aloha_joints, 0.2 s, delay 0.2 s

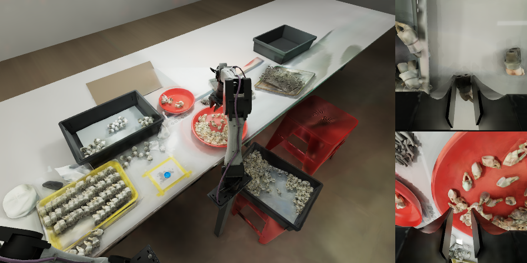R joints -38 116 96 -57 -2 56, 356 -482 81, 20 -11 -97, -98 5 -21, 28. L joints 48 119 85 -38 20 45, 318 546 20, 45 -2 -89, -1 -100 2, 23. Camera -211 120 837, 50 -42 -76, -65 -76 0
[0.830, 2.069, 1.476, -0.665, 0.347, 0.778, 0.27, -0.664, 2.028, 1.674, -0.986, -0.041, 0.970, 0.32]

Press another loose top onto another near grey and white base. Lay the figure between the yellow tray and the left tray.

[0.830, 2.069, 1.476, -0.665, 0.346, 0.778, 0.00, -0.665, 2.070, 1.645, -1.064, -0.011, 0.987, 0.30]
